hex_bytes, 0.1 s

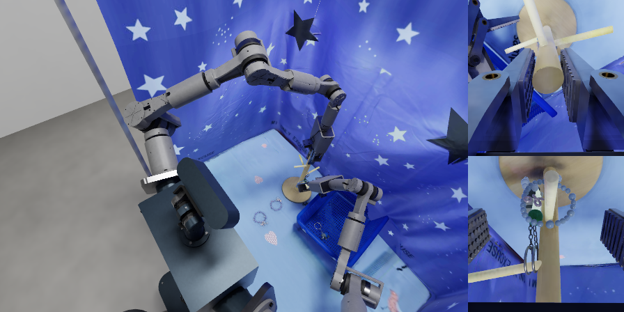R 322 983 554, -17 85 50, -94 1 -33, 78. L 308 849 589, -1 100 0, -3 -1 100, 19. Camera 1117, 0 82 58, 100 0 0

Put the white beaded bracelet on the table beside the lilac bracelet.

80D7FD89B80680F7F9051800800800800800800D74
